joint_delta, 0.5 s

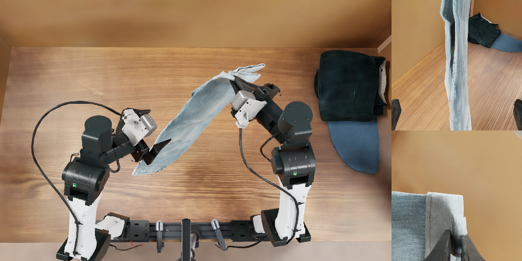R joints 9 91 141 -56 -31 -47, 339 -109 616, 76 64 -9, 51 -52 69, 10. L joints -16 79 121 -74 34 21, 255 85 505, 53 -73 -43, -81 -58 -1, 93. Camera -1 -3 1388, 27 -1 -96, 0 -100 1

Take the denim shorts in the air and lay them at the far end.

R500500500500500500490 L418512379639424446500
